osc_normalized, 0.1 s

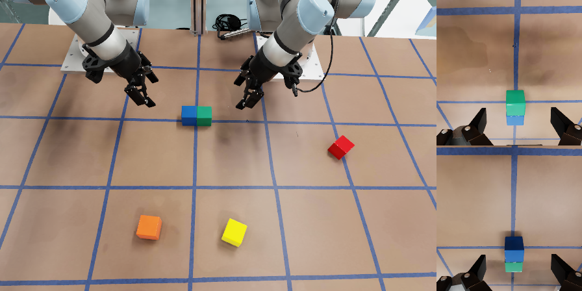R 312 -122 126, 0 42 -91, -100 -1 0, 88. L 310 122 124, 0 -43 -91, 100 0 0, 88. Camera 816 17 706, -50 7 -86, 2 100 6

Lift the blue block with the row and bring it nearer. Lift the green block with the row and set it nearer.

done
